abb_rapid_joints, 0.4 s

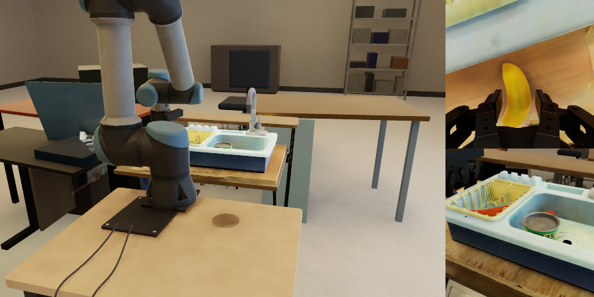R joints -174 -88 141 -149 -87 116, 361 188 5, 10 6 -99, -94 34 -8, 39. Camera -908 -399 456, 92 24 -32, 25 -97 0
MoveAbsJ [-173.6,-87.8,140.6,-149.1,-87.1,116.2], vmax, fine, tool0;
g_MoveTo 39.2;

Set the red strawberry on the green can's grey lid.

MoveAbsJ [-174.0,-92.9,139.4,-142.9,-87.1,116.1], vmax, fine, tool0;
g_MoveTo 39.3;
